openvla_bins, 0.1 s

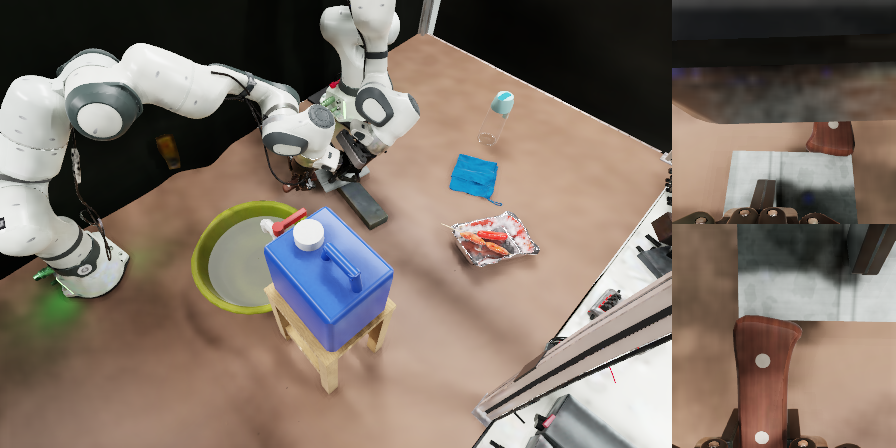R -127 -131 1236, -26 37 89, 51 84 -20, 28. L -11 -144 1242, -65 53 54, -51 -84 21, 0. Camera 1004, 0 -57 -82

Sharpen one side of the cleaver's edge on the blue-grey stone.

128 128 128 128 128 128 0 128 128 128 128 128 128 0
